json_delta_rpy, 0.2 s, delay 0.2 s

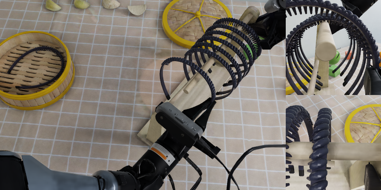R 544 -187 194, 42 67 -62, 86 -52 2, 11. L 328 -94 186, 82 -58 5, -57 -82 -9, 2. Camera 6 0 753, 50 6 -86, 12 -99 0

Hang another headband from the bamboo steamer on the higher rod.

{"right": {"grip": 0.06}, "left": {"position": {"x": 3.8, "y": -6.9, "z": -4.9}, "rotation": {"roll": -1.5, "pitch": -0.4, "yaw": 0.2}, "grip": 0.00}}
